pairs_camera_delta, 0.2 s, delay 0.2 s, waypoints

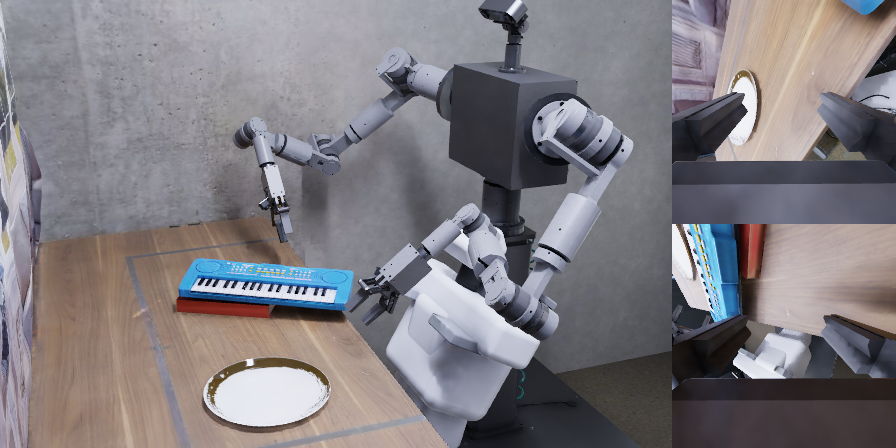R -140 38 2166, 27 94 -23, -20 28 94, 74. L 45 211 1761, -74 67 4, 43 43 79, 74. Camera 878, 0 -94 -34

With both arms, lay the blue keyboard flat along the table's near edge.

R: position x=+5 y=+36 z=-62 rotation rx=-15.6 ry=+2.8 rz=-8.0 | L: position x=+14 y=-25 z=+70 rotation rx=-9.1 ry=+16.4 rz=+16.3
